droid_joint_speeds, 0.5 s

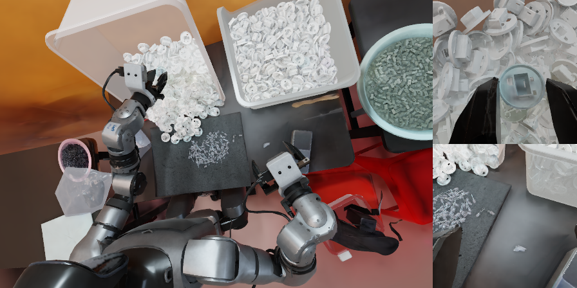R joints 22 -39 -70 -47 27 75 73, 164 -285 185, 73 30 -61, 35 -94 -4, 80. L joints -69 -5 -1 21 -1 68 1, 448 -34 157, 77 -34 -53, -41 -91 0, 32. Camera 181 -269 696, 7 20 -98, -20 -96 -21

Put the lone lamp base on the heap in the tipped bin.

[0.00, 0.00, 0.00, 0.00, 0.00, 0.00, 0.00, 0.00, -0.07, -0.01, 0.02, 0.40, 0.00, -0.26, 0.00, 0.74]
